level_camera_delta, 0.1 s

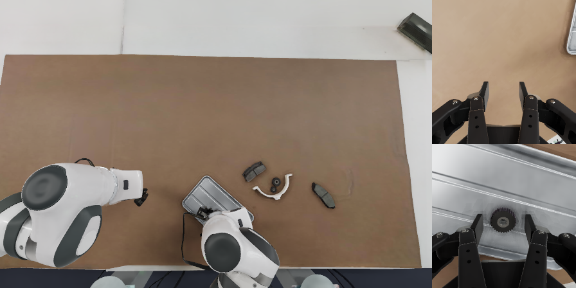R 20 745 -155, -1 100 -1, 90 0 -44, 55. L -237 665 -50, 7 99 -7, 75 -10 -65, 45. Camera 764, 2 99 13, 100 -2 0

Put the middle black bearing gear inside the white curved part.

R499501501500500499499 L500500500500500500499
